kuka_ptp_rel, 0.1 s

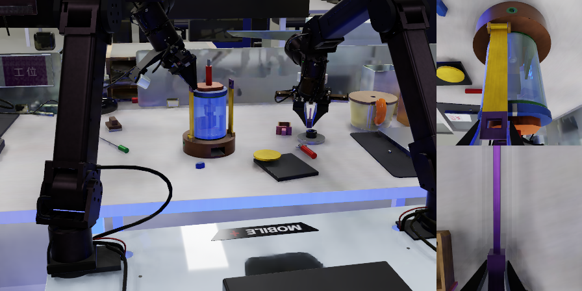R joints 10 119 93 -42 11 31, 475 -244 29, 34 -13 -93, -38 -93 -1, 13. L joints -24 112 109 -66 23 -126, 390 61 162, 9 -50 -86, 99 16 1, 20. Camera -726 238 437, 92 -19 -35, -20 -98 1

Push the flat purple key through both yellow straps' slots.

R: PTP_REL {A1 -0.42, A2 -1.35, A3 -3.89, A4 7.00, A5 -2.35, A6 -7.46}
R: GRIP(0.0)
L: GRIP(17.6)
